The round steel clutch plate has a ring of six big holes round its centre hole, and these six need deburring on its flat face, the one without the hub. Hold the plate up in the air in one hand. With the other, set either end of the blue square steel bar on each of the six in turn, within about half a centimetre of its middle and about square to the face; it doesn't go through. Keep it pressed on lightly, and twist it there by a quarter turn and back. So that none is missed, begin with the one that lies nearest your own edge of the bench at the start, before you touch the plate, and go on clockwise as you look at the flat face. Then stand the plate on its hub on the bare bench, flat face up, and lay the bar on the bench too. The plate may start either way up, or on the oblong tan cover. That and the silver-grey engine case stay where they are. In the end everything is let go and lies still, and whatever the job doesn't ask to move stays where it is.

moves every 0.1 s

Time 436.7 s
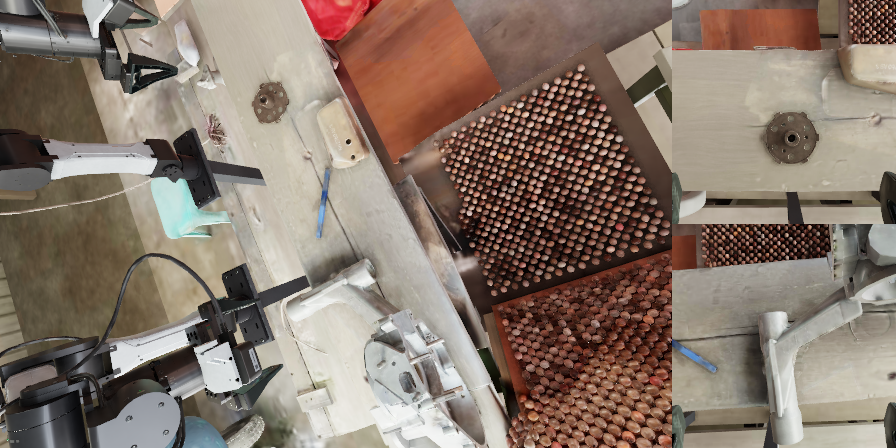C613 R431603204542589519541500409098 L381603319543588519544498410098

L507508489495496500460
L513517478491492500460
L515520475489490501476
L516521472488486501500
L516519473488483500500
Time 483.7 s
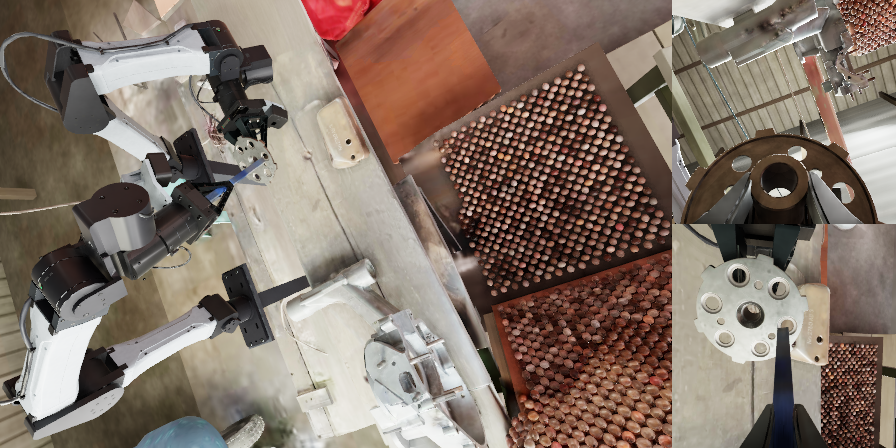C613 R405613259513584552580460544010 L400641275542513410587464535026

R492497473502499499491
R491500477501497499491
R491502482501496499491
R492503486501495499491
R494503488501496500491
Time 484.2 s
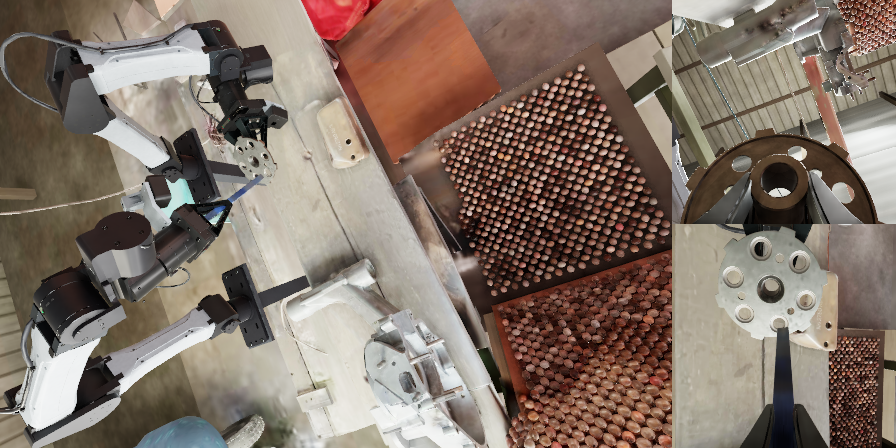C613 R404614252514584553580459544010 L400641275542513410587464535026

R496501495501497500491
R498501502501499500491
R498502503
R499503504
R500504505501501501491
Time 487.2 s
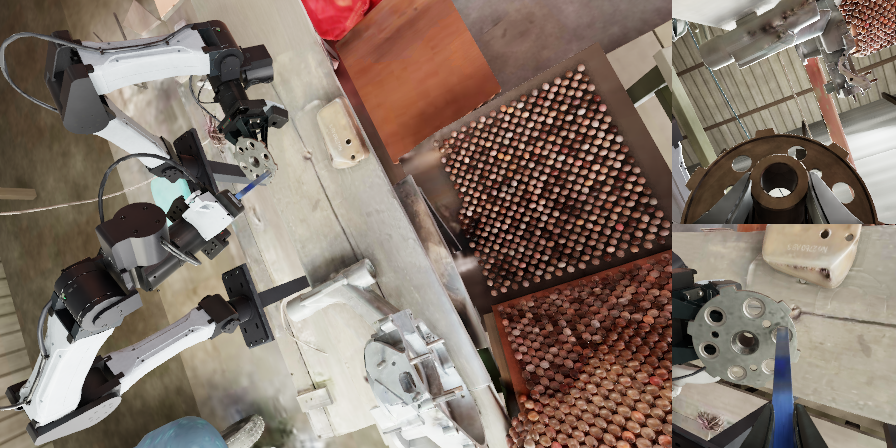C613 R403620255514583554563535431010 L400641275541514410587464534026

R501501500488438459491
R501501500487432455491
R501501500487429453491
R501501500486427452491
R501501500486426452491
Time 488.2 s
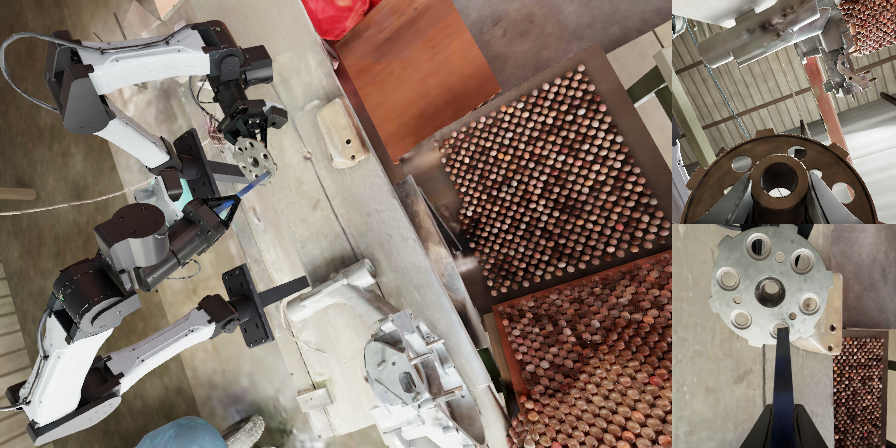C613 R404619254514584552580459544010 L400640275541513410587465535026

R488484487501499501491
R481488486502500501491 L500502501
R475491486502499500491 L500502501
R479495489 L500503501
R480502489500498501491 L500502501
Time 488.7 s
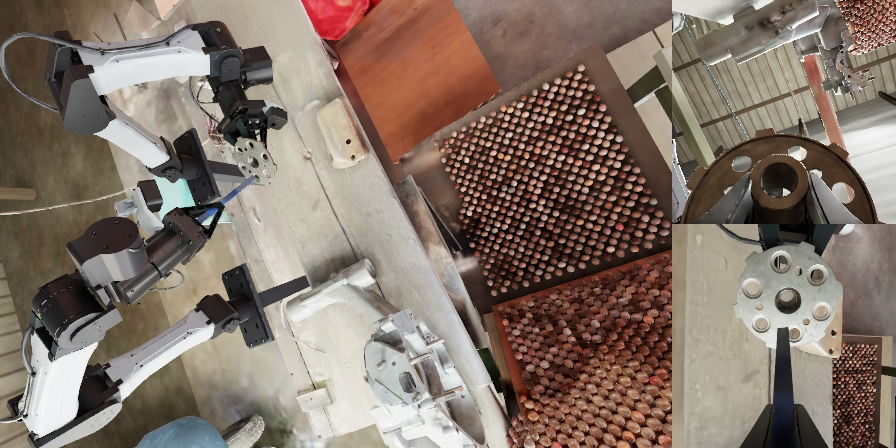C613 R398615251514582555579457544010 L400640274542513410587465535026

R485505490 L500502501
R488504491 L500502501
R493503496 L500502501
R497505499499502501491 L500502501
R499506499
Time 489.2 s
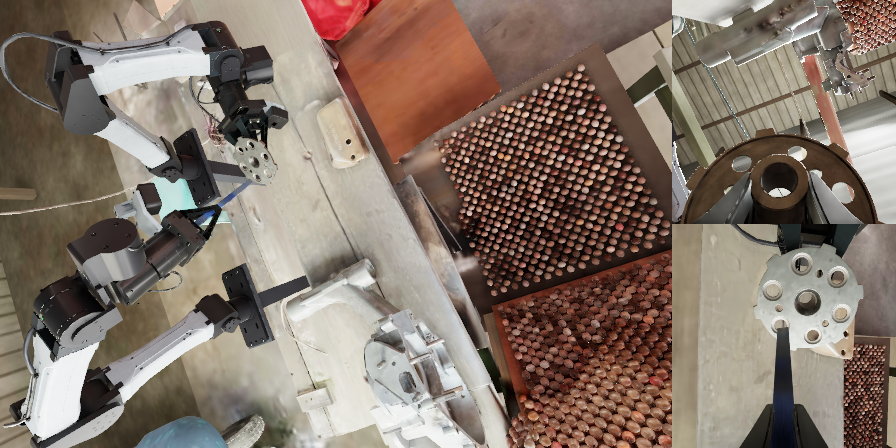C613 R395617250513583554579458545010 L401640275542513410586464535026

R500505501
R502505503500503500491
R502506505
R502506505499502500491
R503505505499502500491
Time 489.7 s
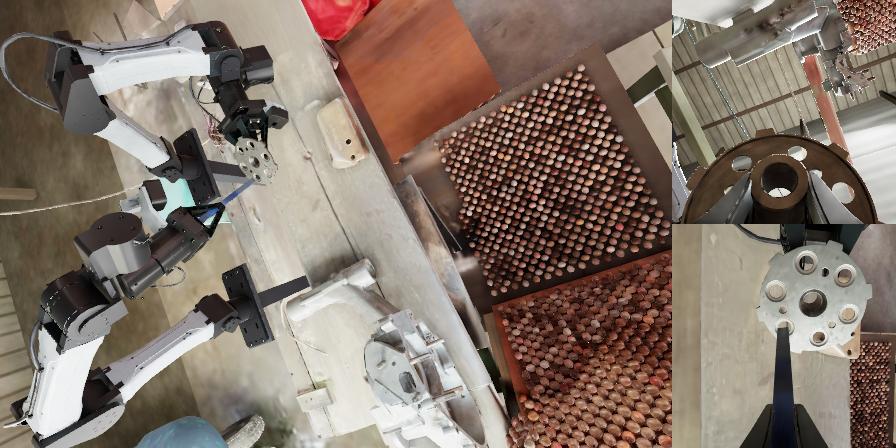C613 R395620251513584553581460544010 L401641275542513410586464535026

R502503503
R501501501
hold
hold
hold
R501503501
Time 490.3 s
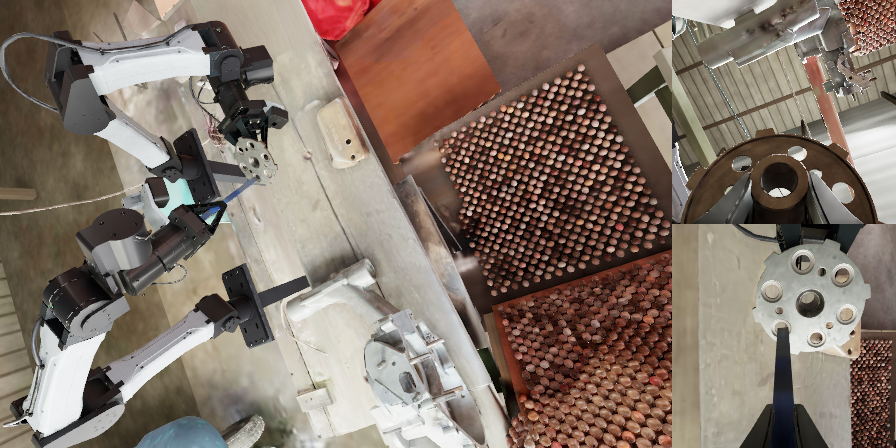C613 R396620252513584552581460543010 L400641275541514410587464534026

R501506503
R501506504
R501505504
R502502503504520513491
R502501502508540526491
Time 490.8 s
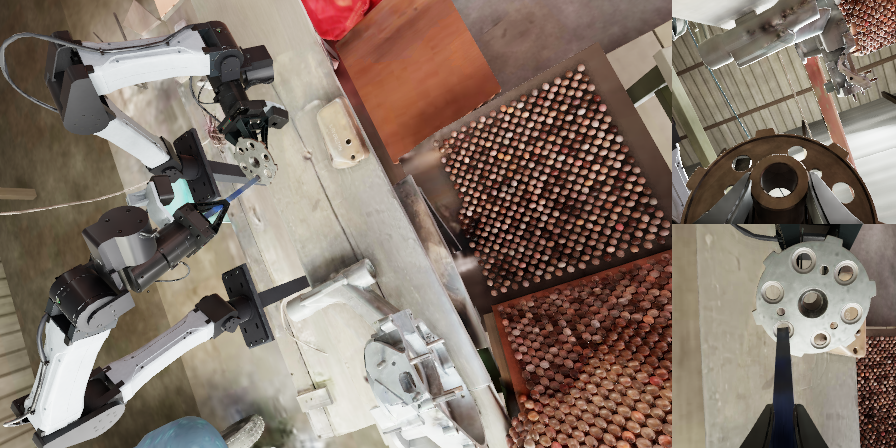C613 R395622253513584552586464536010 L400641275541514410587463534026

R502501502511556536491
R502501502512564542491
R502500502513568544491
R502500502513571546491
R503500502513572546491
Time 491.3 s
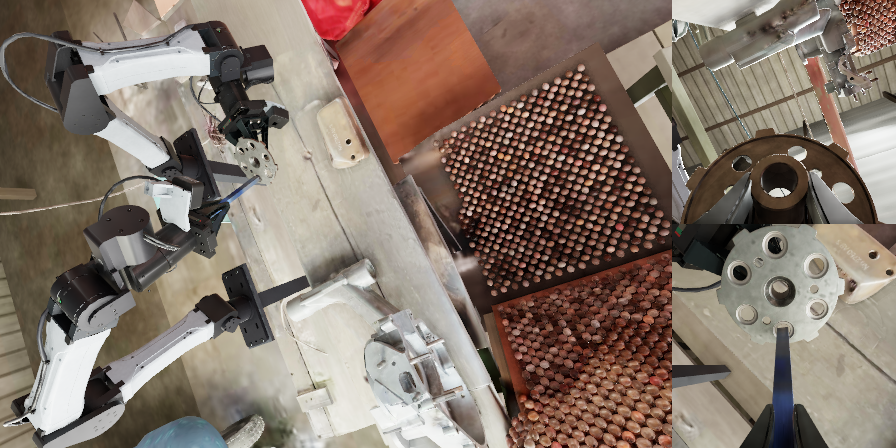C613 R395623253512584553591511461010 L400641275541514410587463533026

R503500501513572546491
R503500501510556535491
R503499501508540525491
R503499501501503501491
R503499501496473481491
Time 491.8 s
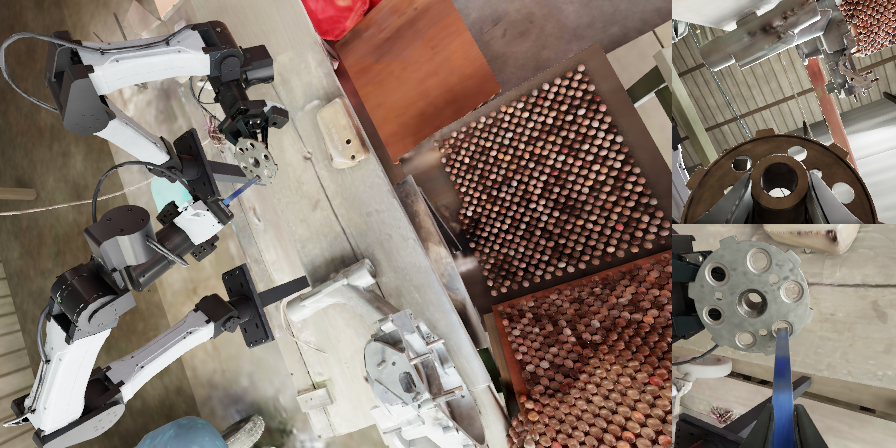C613 R394623253512584553554539426010 L400641275541514410587463533026

R503499501492451466491
R503499502489439458491
R503500501488432454491
R503499501488429452491
R503499502487427451491
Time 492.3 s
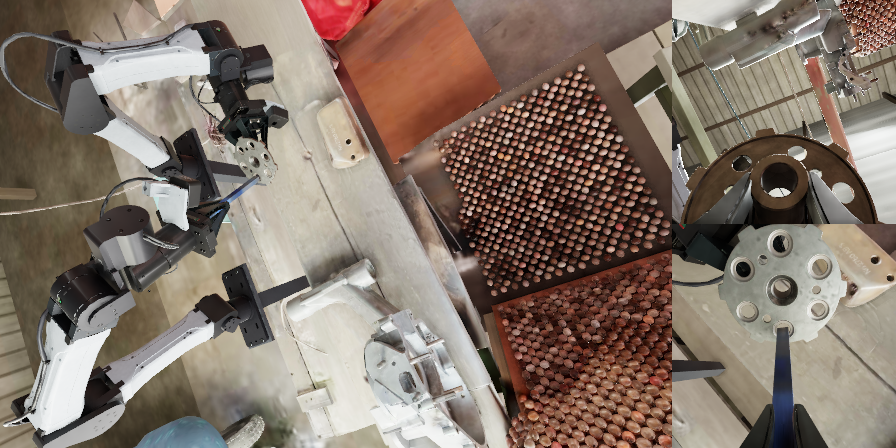C613 R395623253512584553596503473010 L400641275541514410587463534026

R503500502487426451491
R503500502490439459491
R503500502492452468491
R501492497495470479491
R500485492497482487491
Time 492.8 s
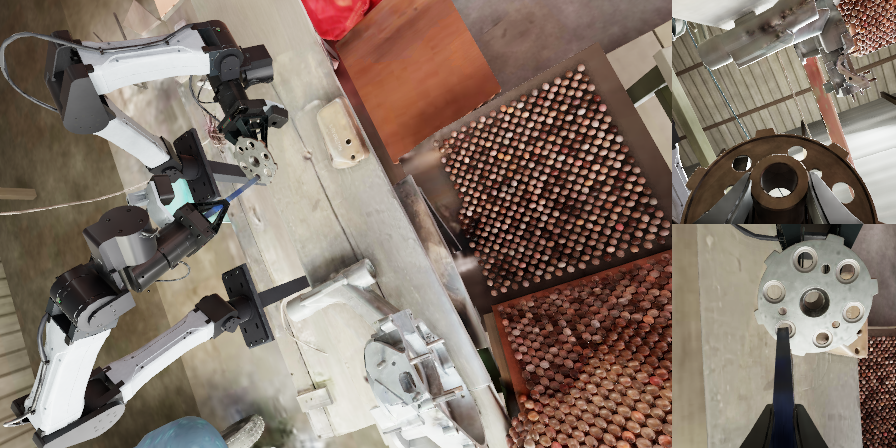C613 R395622253513584552582462542010 L400641275541514410587464534026

R497481493500493495491
R493479494501499499491
R487479499502500500491 L500502500
R483481503501499499491 L500503500502501497490
R486484502 L500503500502501497490
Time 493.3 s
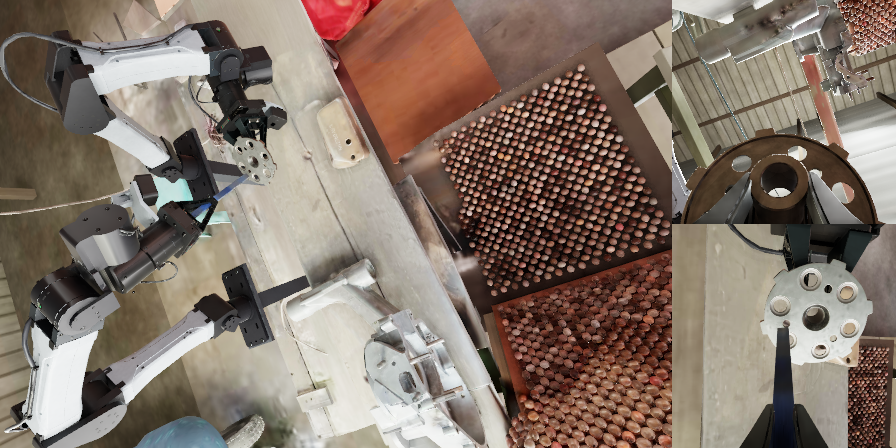C613 R391617254512584553579459546010 L400640275542513410587466536026

R490486501501499499491 L500503501502501498490
R493488501 L500503501
R495492503 L500503501
R497496504500502500491 L500503500
R501499503500503500491 L500503500
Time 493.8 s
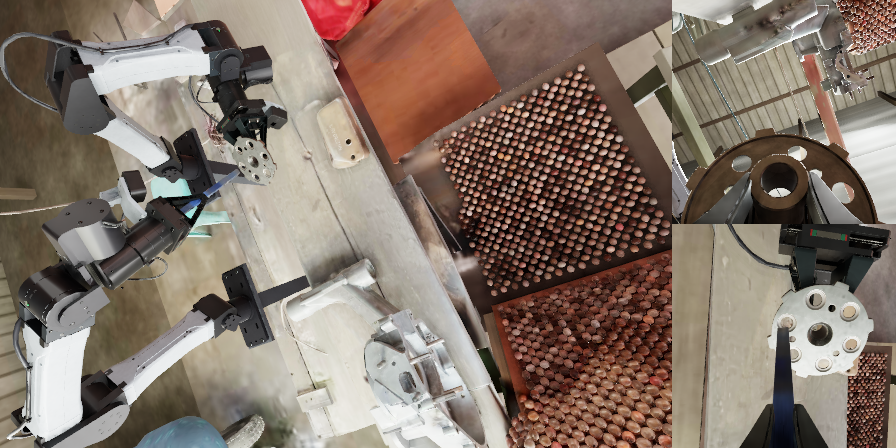C613 R389616255512584554579459546010 L400640275542513410587465535026

R503500503500504500491 L500503500
R503501505500503500491 L499502500
R503502506500503501491
R503503506
R503503505501503500491
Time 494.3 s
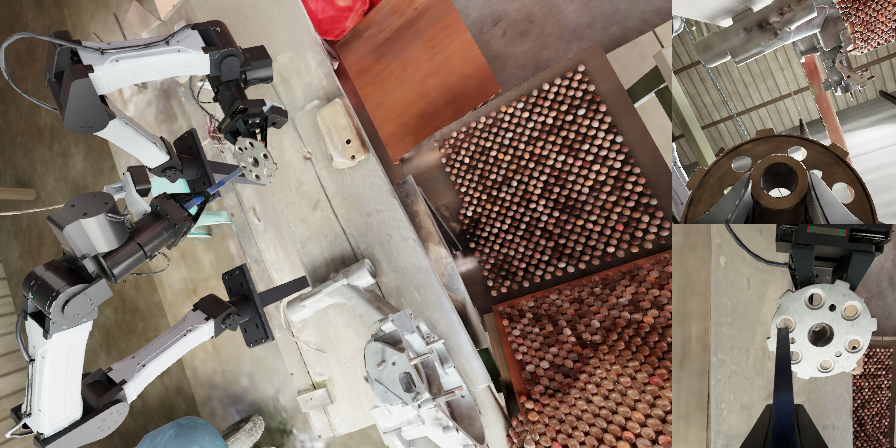C613 R389617257513584552581460544010 L400640275542513410586464535026

R502501504
R501501502
R501499501
R502499501
hold
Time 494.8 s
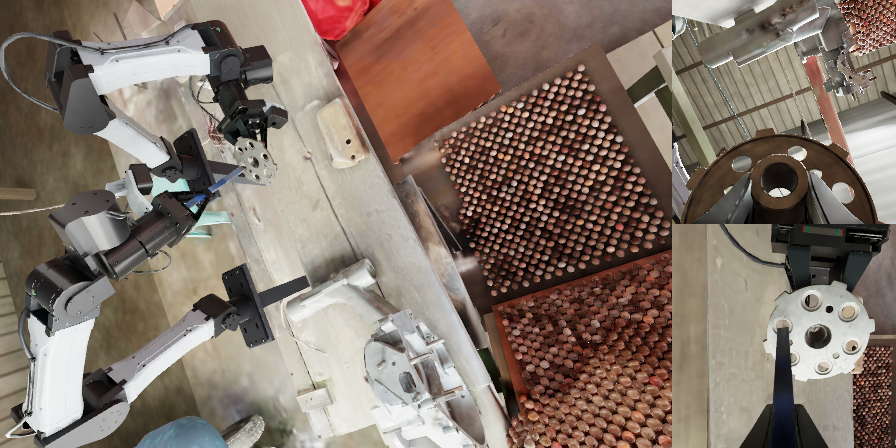C613 R389618257514584553581460543010 L400641275541514410587464534026

hold
hold
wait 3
R500502502
R499505504
R500506504
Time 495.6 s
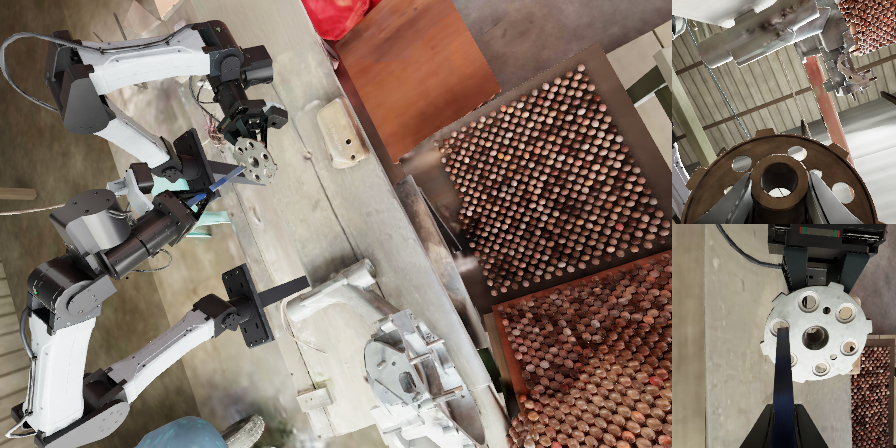C613 R389619258514584553581459542010 L400641275541514410587464534026

R500506504
R501503503503520513491
R501502503507539526491
R500501502510555537491
R500501502512563543491
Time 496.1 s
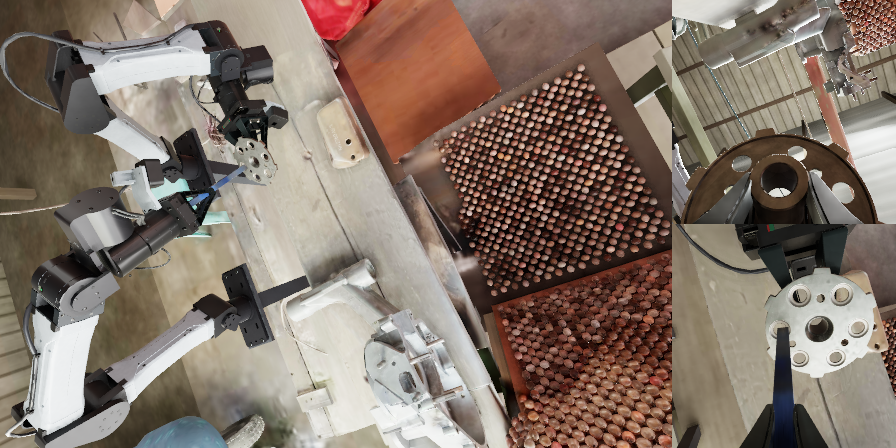C613 R389620258514584553597478509010 L400641275541514410587463534026

R500501502513568545491
R500500502513570547491
R500500502513571547491
R500500502513571548491
R500500502510555537491
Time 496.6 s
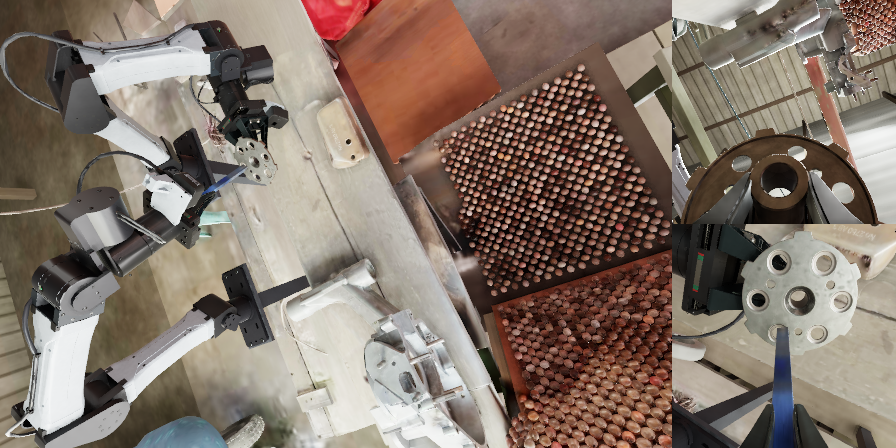C613 R389620258514583554569530434010 L400641275541514410587463534026

R500500502507538526491
R500500502500502502491
R500500502495472483491
R500500502491450468491
R500500502488438460491
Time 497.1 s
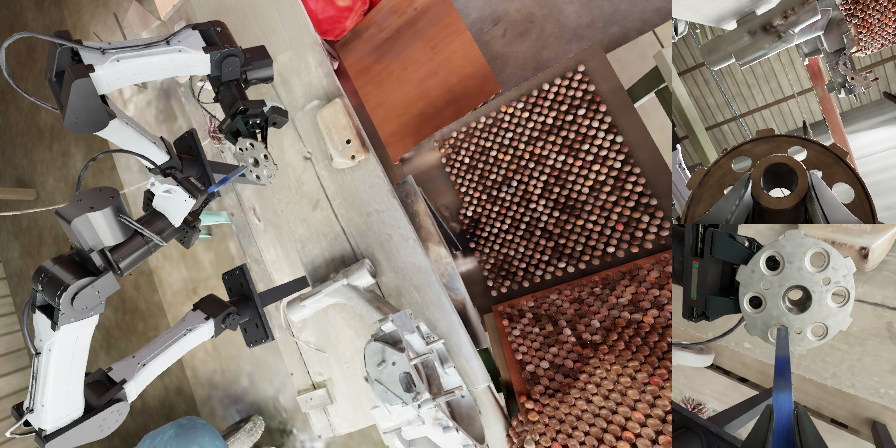C613 R388620258514583553568531434010 L400641275541514410587463533026

R500500502487432456491
R500500502486428453491
R500500502486427452491
R500500502486426452491
R500500502489439460491
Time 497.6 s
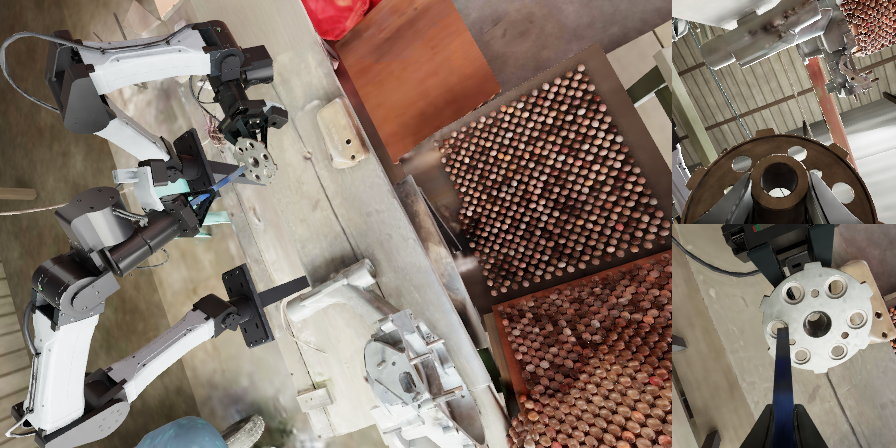C613 R389620258514584553596474514010 L400641275541514410587463533026

R500500502491451469491
R498492497494469480491
R497485493497481488491
R497480493499492496491
R498477495501499501491
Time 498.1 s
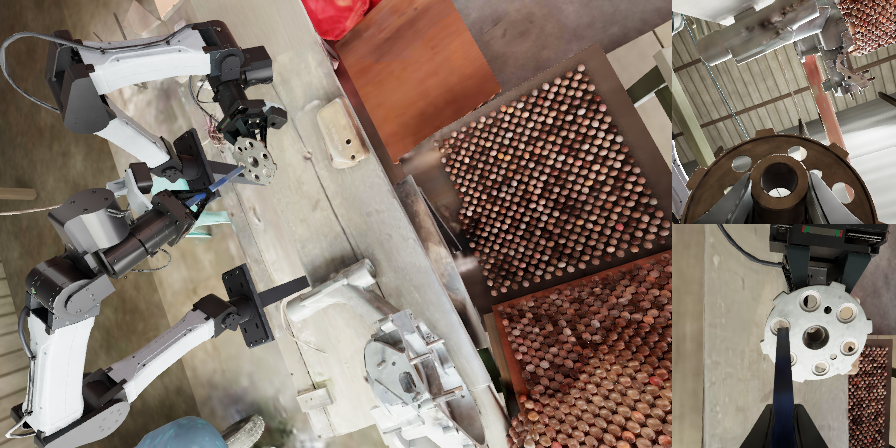C613 R389617258515584553580458543010 L400640275542513410587465535026

R500476502501499501491
R501479508500497501491 L500502500
R502484510499496501491
R501487509499495501491 L500502500
R500494506499496501491
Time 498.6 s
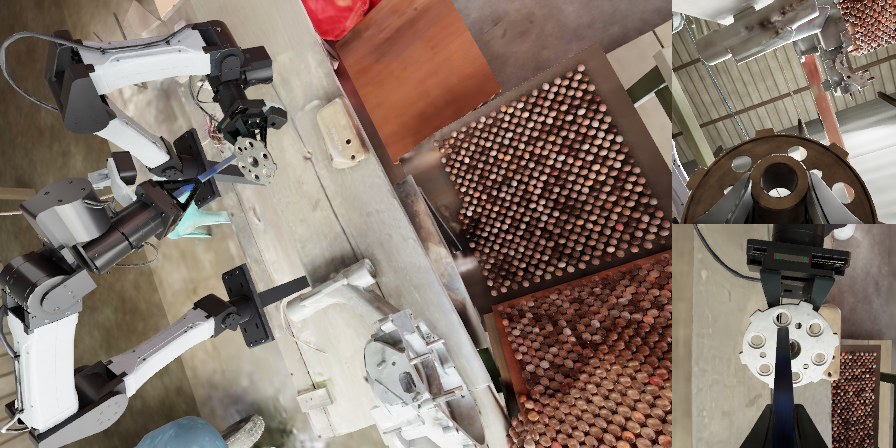C613 R391611262515583554579457543010 L400640275542513410587465535026

R499499504499498502491
R499501502
R499503503499500502491
R499504505
R499504505499501502491
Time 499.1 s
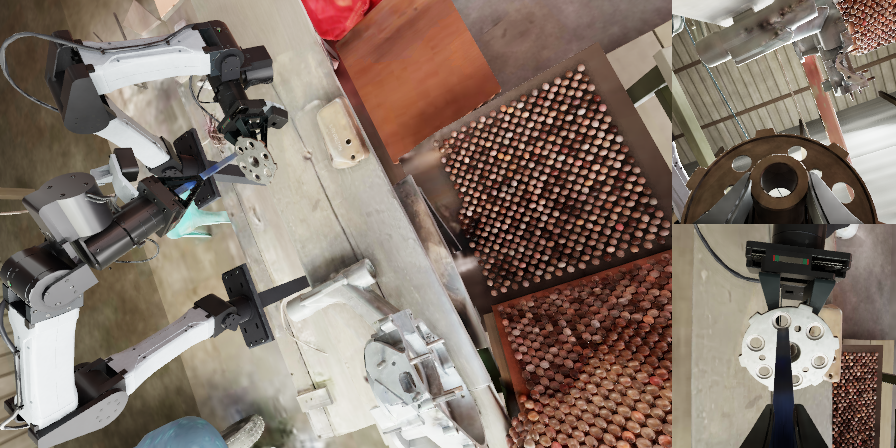C613 R391611263515583553579458544010 L400641275542513410587464535026

R500505506
R501506506500502502491
R500504505
R500503503
R500501502
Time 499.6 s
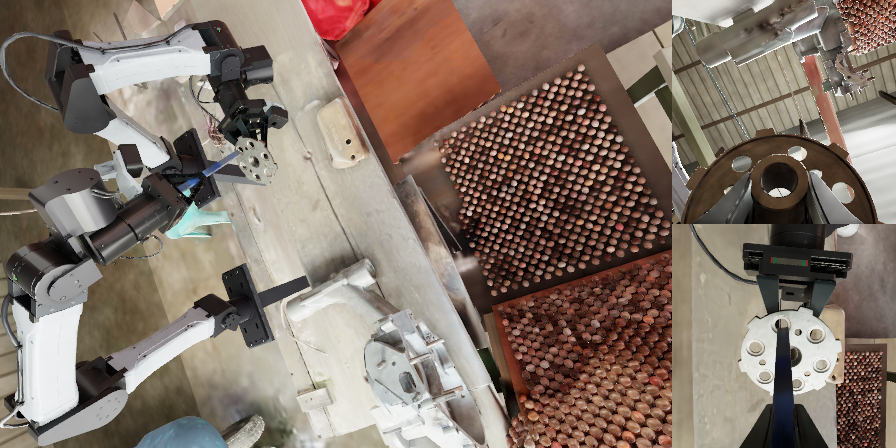C613 R391612264514584553581459543010 L400641275542513410586464535026

R500501502
R500502501
R500502501
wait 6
R499503503
R500505505
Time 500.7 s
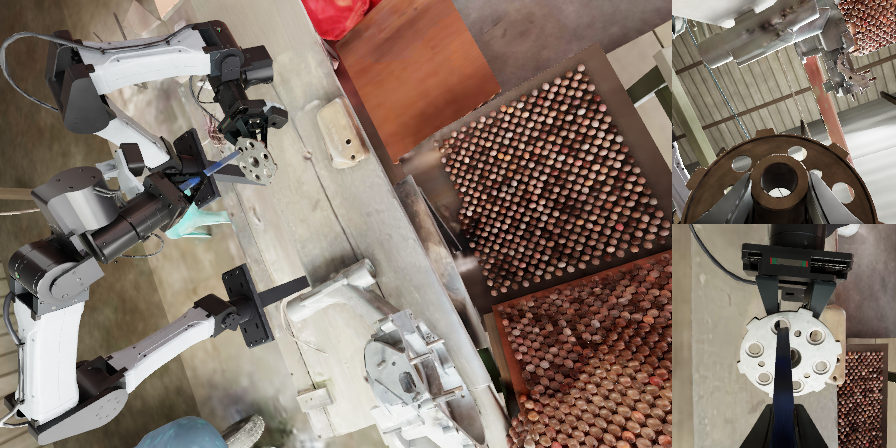C613 R391613265514584553581460543010 L400641275541514410587464534026

R500506505
R501505505
R501502503504520513491
R501501502507540526491
R501500502510556536491
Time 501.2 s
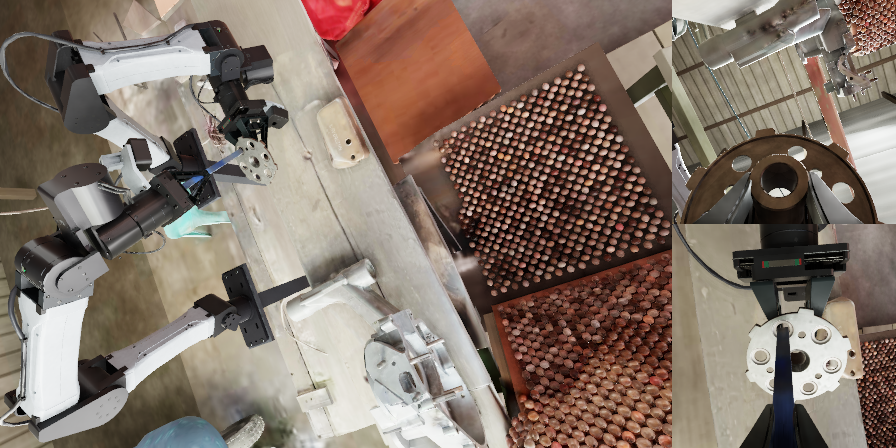C613 R391615265513584552589467531010 L400641275541514410587463534026

R501500502512564542491
R502500502513568544491
R502500502513570546491
R502500502513572546491
R503500501513572546491 L501498500
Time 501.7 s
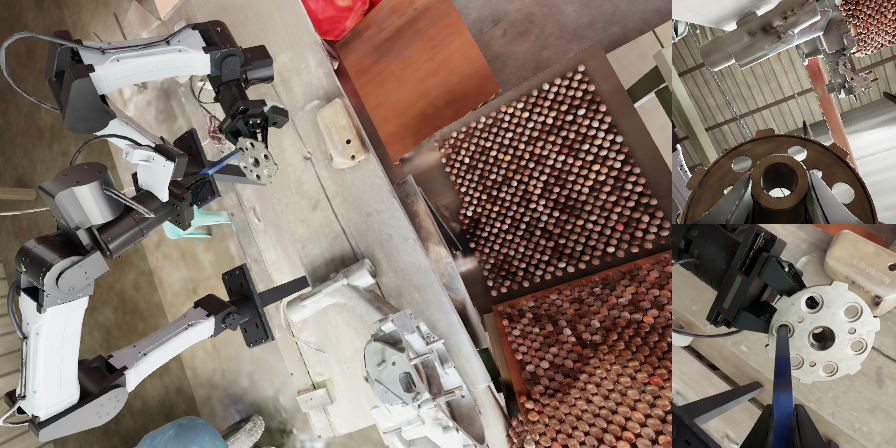C613 R390615265513584553581522446010 L400641275541514410587463533026

R503499501510556536491 L501498500
R503500501507540525491 L501498500
R503500501501504501491 L501498500
R503500501495474481491 L501498500
R503500501491451466491
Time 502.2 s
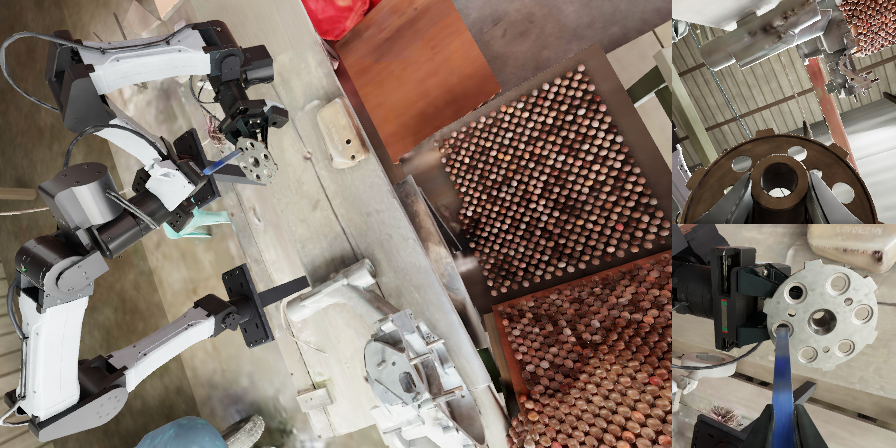C613 R389615266513583554558538427010 L400641275541514410587463533026

R503500501489438458491
R503500501488432454491
R503500501487429452491
R503500501487428451491
R503501501487427451491
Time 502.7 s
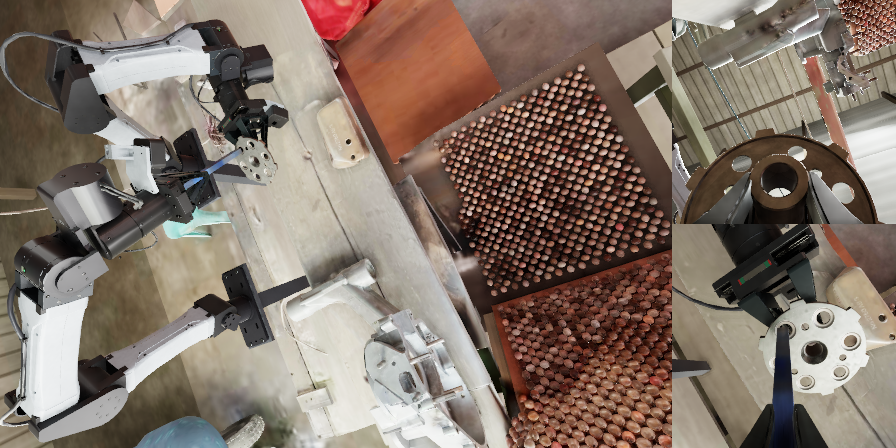C613 R390615266513584553599486499010 L400641275541514410587463534026

R503501501489440459491
R503501502491453468491
R502493497494470479491
R500486492496482487491
R499481488498490492491
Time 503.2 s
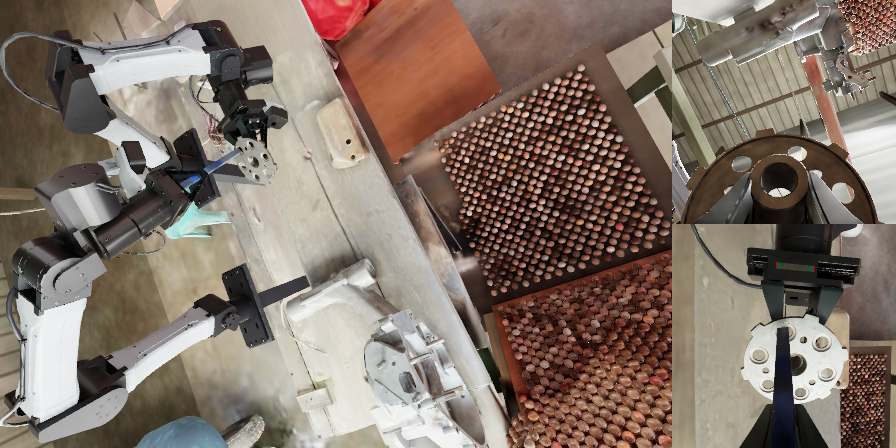C613 R391614265513584553580460544010 L400640275541513410587465535026

R498477485499495495491
R498481487499497497491 L500503502
R499486489499498498491 L500503502
R499490490 L500503502
R499492492 L500503502
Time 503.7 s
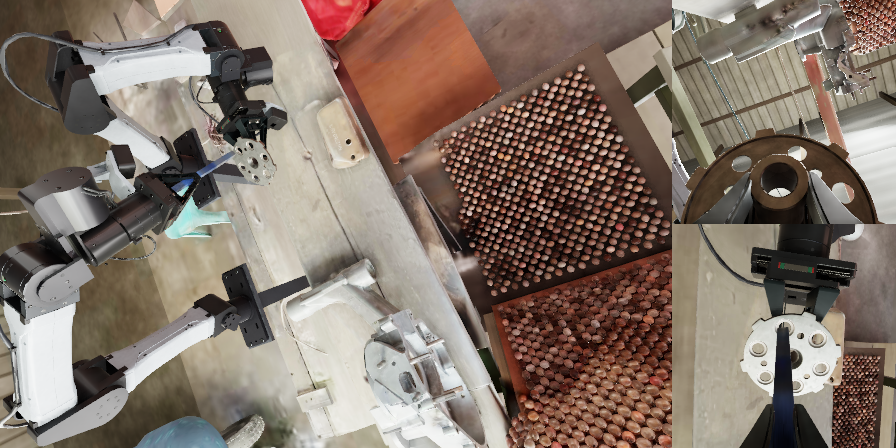C613 R390611264513584552578459547010 L400640274541513410587466535026

R499491493 L500503501
R500491494 L500503501
R500491495 L500502500
R500493496
R500496497
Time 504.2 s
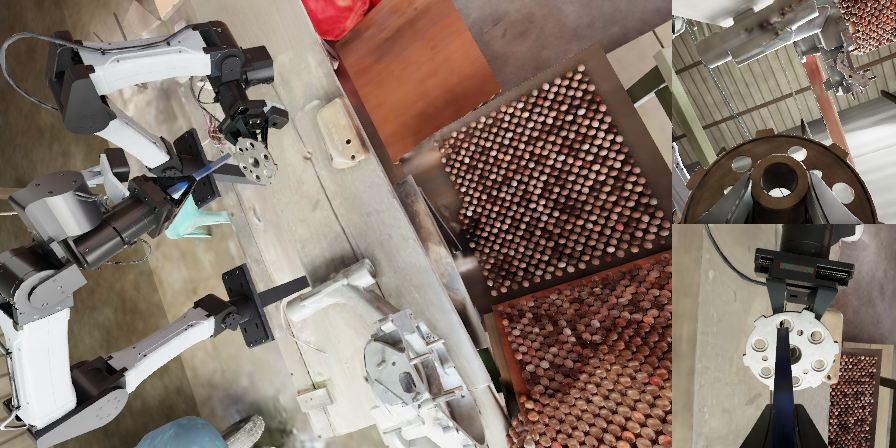C613 R390608262513584552577458548010 L401641275541513410587463534026

R501499498
R501500500
hold
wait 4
R508496498505507501491
R516491496509514502491
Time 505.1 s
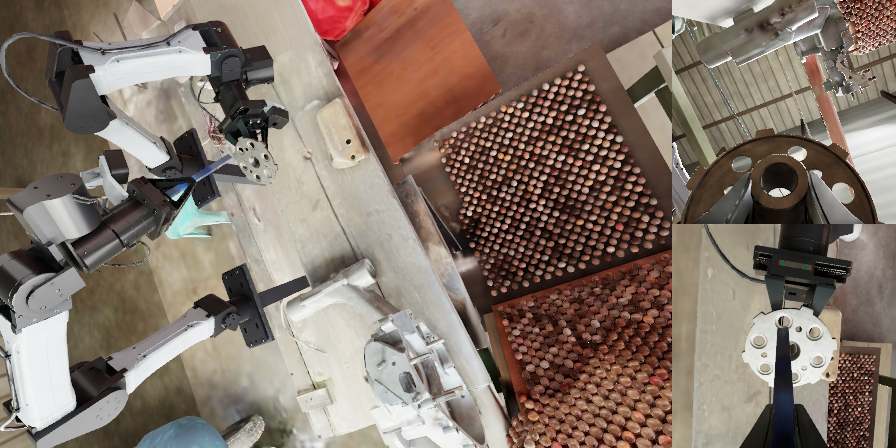C613 R391608262515584553578457546010 L401641275541513410587464534026

R521487494514519502491
R522486494516522503491
R522492496516523504491 L498502506499497507490
R523497498516524504491 L497504513498493514490
R522513500515525504491 L496504518497490519490
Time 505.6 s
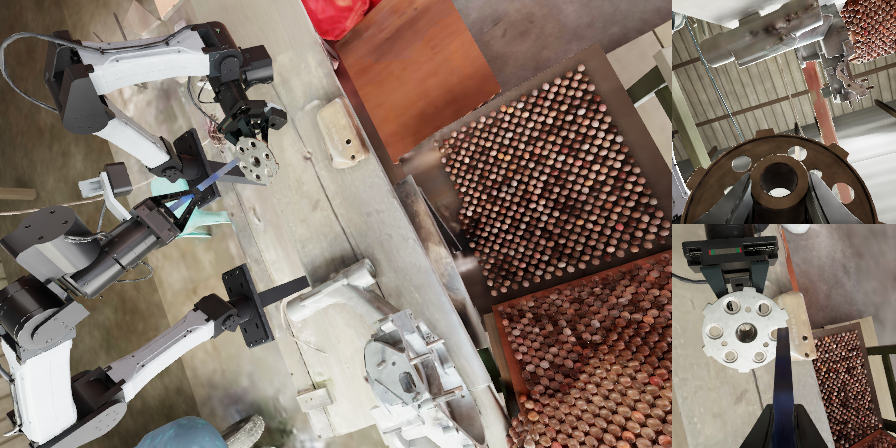C613 R398604257528575561587454516010 L399642276543515411589472537026

R520524502514527503491 L497503522497488521490
R519533503514528503491 L499503523496488522490
R520535504515529502491 L499504522495487522490
R520534505517528501491 L499505521494486522490
R520532505519529500491 L498505521494485522490
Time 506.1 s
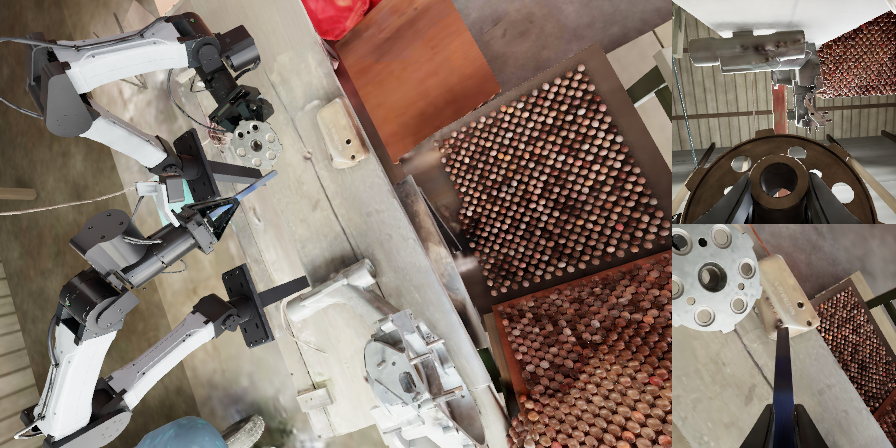C613 R404622254543572555590458484010 L398644283551523417585500553026

R520529506521529499491 L500504522494484521490
R520528506523529498491 L501504523494484520490
R520527505524528498491 L501504523493483519490
R521526504525528497491 L501503523493482519490
R521524504526528497491 L501503522492481518490
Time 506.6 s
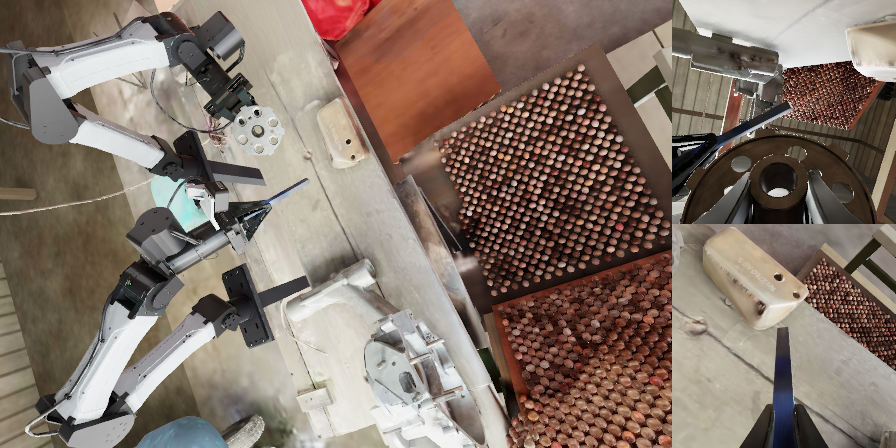C613 R408639252559564550580464451010 L396646290560531426569527567026

R520525504527527496491 L502502523492481517490
R519526504527526496491 L504501518495486511490
R519527503528526496491 L505499514498491505490
R518523502529525496491 L506498509500495501490
R518520502530525495491 L505497507501497498490
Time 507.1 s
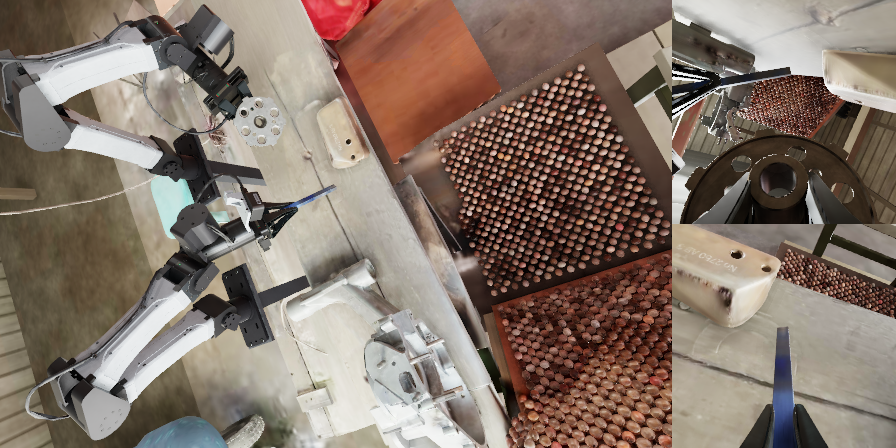C613 R413657251572555542562476425010 L396647294564536433554541574026

R517517501530524495491 L504496506501498497490
R515514500530522494491 L504495505502499496490
R511503500526517494491 L503495504502499496490
R507501499519511495491 L503496503501499497490
R503505497513507497491 L502497502
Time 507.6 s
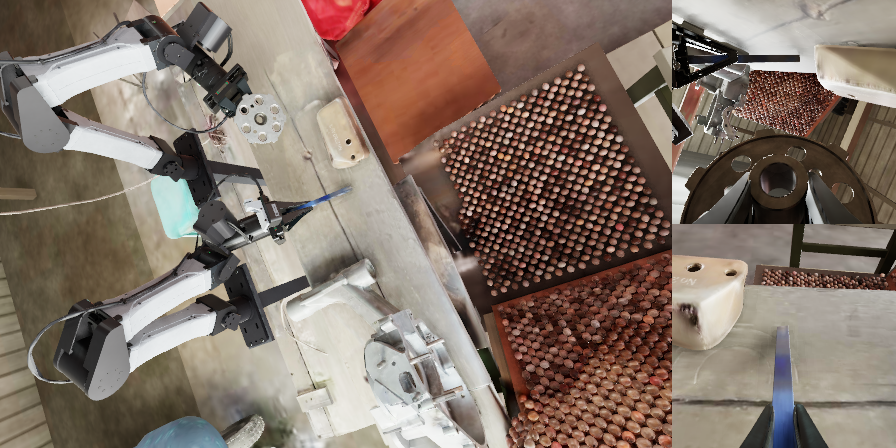C613 R417665252581543539546493411010 L396646295566536434554538575026

R501504496509505497491 L501498501
R499507494506504497506
R497510493504503498500
R496512492503503499500
R496511492
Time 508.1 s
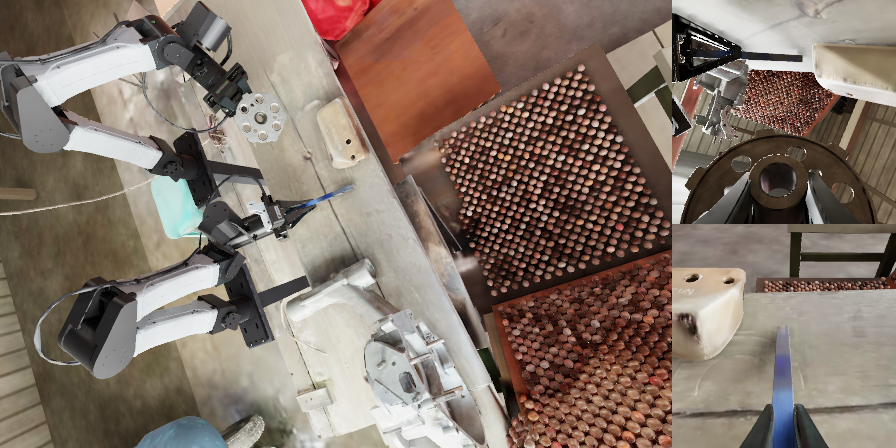C613 R418666253584538539543498410010 L396646296566536435554538575026

R494513491
R494515490
R493518490
R492520489
R492520489496500502500
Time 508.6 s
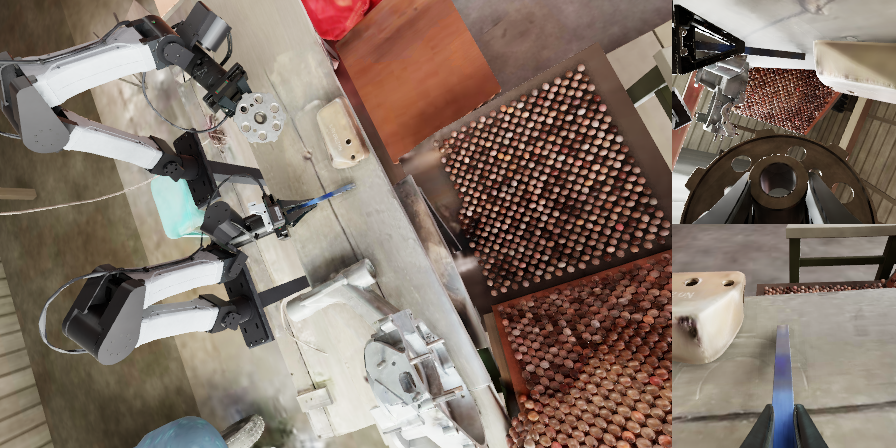C613 R418667253585535539542501409010 L397646296567535434554538575026

R492518488496500502500
R492518488495499503500
R492518488494499503535
R492518488494499503535
R492517489494499503521
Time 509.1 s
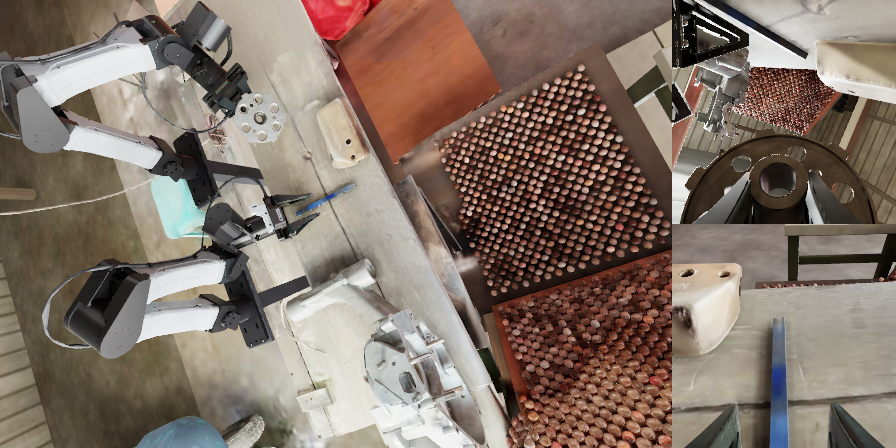C613 R417670252585537539542499409044 L396646295567535434554538575026

R494512491496499502500
R497505496
R499502499
hold
hold
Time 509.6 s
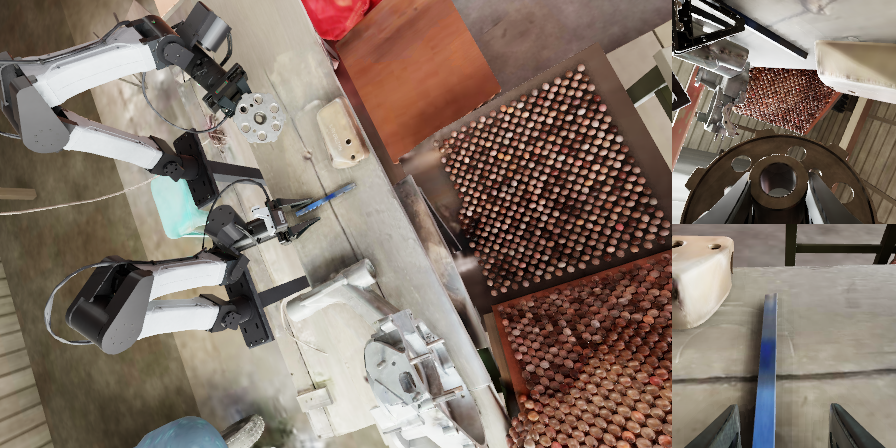C613 R416672250584539538542497409044 L396646295567535434554538575026

R500498501
R500498501
R500498501
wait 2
R500485501
R500471501
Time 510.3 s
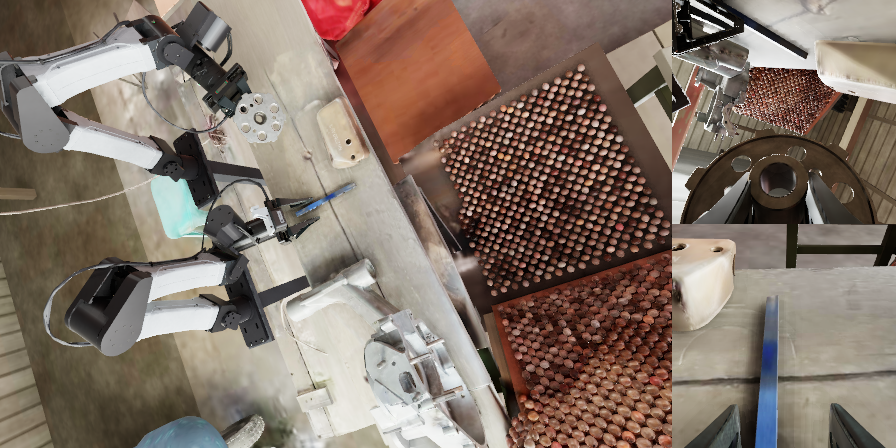C613 R416670250584538539543498410044 L396646295567535434554538575026

R499462503498497499500
R498464504495495499500
R494478507487489499500
R491486509482484497500
R489487513480480495500
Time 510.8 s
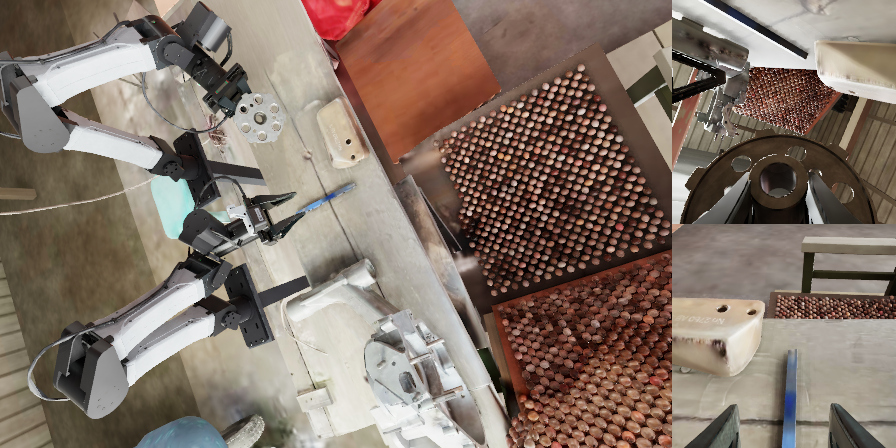C613 R415656253582535545549498413044 L396646295567535434554538575026

R489484516481477493500
R490480518483476491500
R489478519484476489500
R490477519485476487500
R491476519486477486500
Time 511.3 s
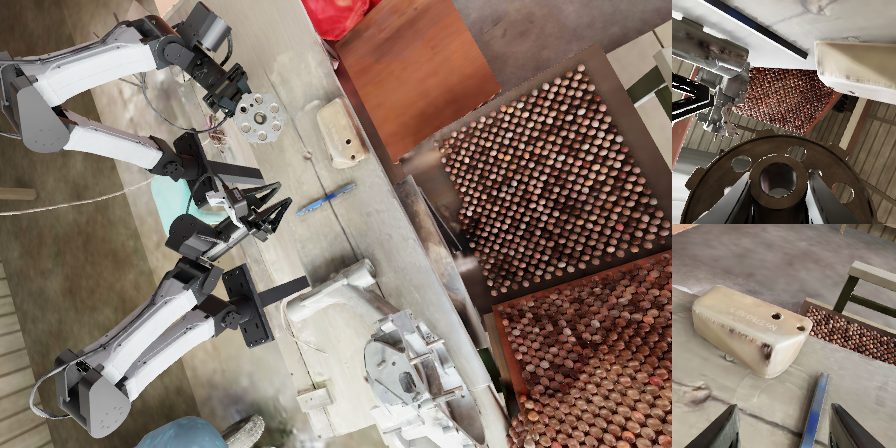C613 R410649260569536562571477434044 L396646295566535434554538575026

R491475519488477485500
R491473519489477484500
R491472518490478482500
R491471518491478481500
R491470518492478480500
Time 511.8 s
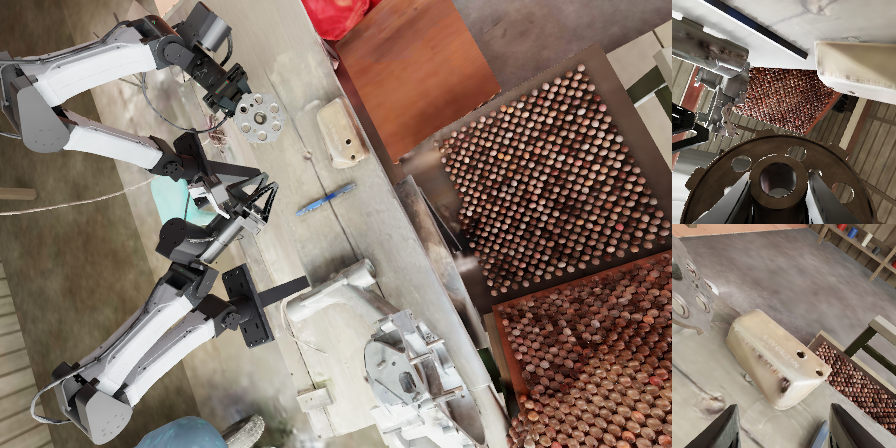C613 R406642265559533574579459456044 L396646295566535434554538575026

R491470518493479480500
R491468518495479479500
R491468518496479478500
R491467518497480477500
R491464518498480476500
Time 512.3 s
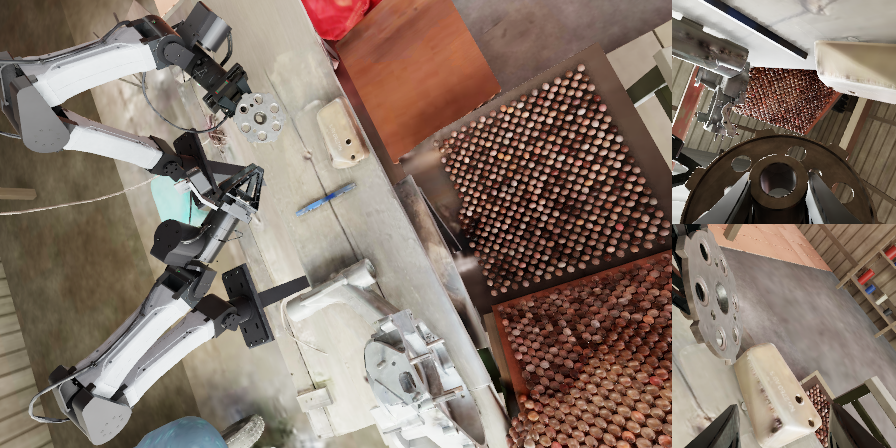C613 R403635271544529585575437482044 L396646296567535434554538575026

R493468514501485481500
R497474509502491487500
R499481506502495492500
R501483504503497495500
R502483503503498496500
